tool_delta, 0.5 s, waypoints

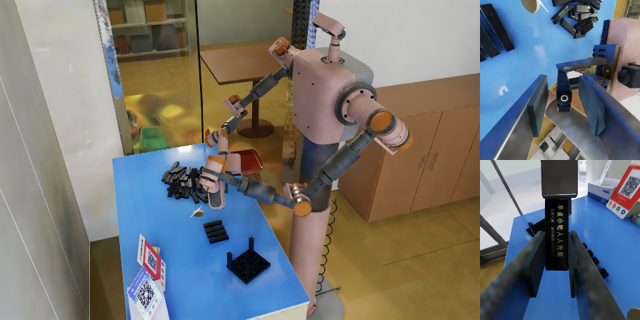R -66 978 1217, 4 34 -94, -99 14 1, 18. L -73 951 1177, 10 69 72, -10 -71 70, 29. Camera 1141, 0 56 83, 100 0 0

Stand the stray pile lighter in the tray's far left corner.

R500500500500500500482 L499500504500499501471
